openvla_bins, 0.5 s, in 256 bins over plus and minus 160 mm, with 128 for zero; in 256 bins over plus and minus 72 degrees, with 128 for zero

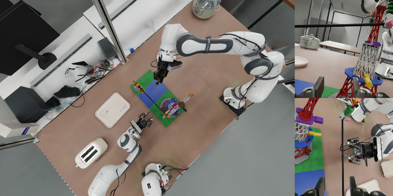R 80 -109 821, -16 79 60, -68 35 -64, 39. L 32 141 997, 72 -69 5, 66 67 -33, 44. Camera 1181, 0 -14 -99

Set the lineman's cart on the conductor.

128 128 128 128 128 128 119 128 128 128 128 128 128 133
